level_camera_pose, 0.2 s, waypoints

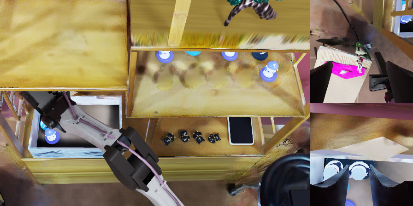R -198 1132 525, -8 73 67, 99 -1 12, 32. L -410 858 376, 2 89 45, 100 -3 1, 87. Camera 1166, 8 90 44, 100 -9 0
R450783381492573567599499512032 L398715344502589545600497501087

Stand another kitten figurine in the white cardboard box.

R450783381492574567599499513047 L398714344502589545600497501087
